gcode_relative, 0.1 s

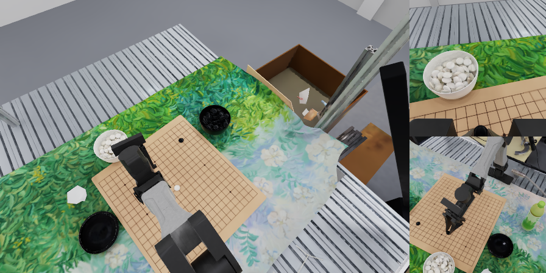R 529 -7 81, 84 -9 -54, -12 -99 -2, 18. Camera 150 -2 805, 39 -30 -87, -61 -79 0

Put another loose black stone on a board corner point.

G91 G1 X-2.4 Y13.3 Z-5.3 A-0.1 B0.2 C2.2 S15.8
